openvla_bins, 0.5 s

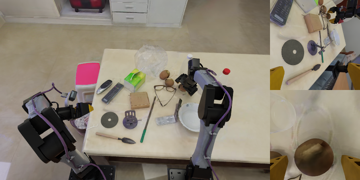R 309 -16 986, 0 27 96, 67 72 -20, 80. L -229 98 746, 79 -5 60, 57 -27 -77, 92. Camera 827, 1 -57 -82

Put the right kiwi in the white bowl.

128 130 132 129 128 128 204 128 128 128 128 128 128 254
